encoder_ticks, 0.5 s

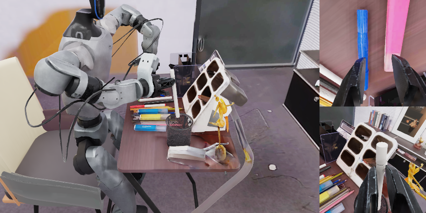R joints -29 -105 56 -37 65 -29 2, 270 -107 246, 67 72 -18, 74 -63 23, 10. L joints -57 92 -70 -19 80 -67 -13, 166 254 39, -1 1 -100, 44 90 1, 30. Camera 295 -835 654, -7 82 -57, 100 8 -1
1714,855,2680,1632,2791,1716,2069,10,1404,3094,1254,1827,2962,1283,1896,30

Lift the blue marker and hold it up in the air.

1695,858,2673,1579,2915,1775,2010,0,1385,3056,1256,1825,2893,1268,1819,29
